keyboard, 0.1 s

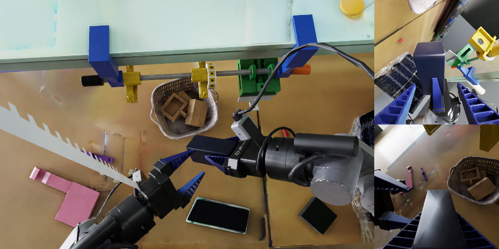R 63 684 105, -76 60 24, 55 40 74, 51. L 19 673 69, 71 22 67, -35 -72 61, 75. Camera 924, 0 97 24, 100 0 0

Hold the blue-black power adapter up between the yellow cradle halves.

R> a1 r1 w1 x41
